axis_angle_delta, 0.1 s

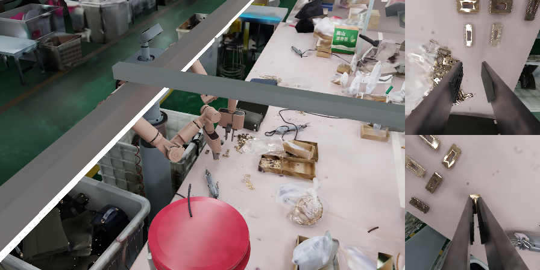R 398 -13 49, 15 13 -98, 67 -74 0, 5. L 423 168 65, -2 -1 -100, -100 -3 2, 29. Camera 872 -1534 1286, -28 78 -56, 94 34 0

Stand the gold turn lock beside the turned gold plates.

right position: -2.9 2.4 0.3; rotation: 0.20 0.00 0.98 5.3; gripper: 0.0
left position: 0.0 0.0 0.0; gripper: 2.8
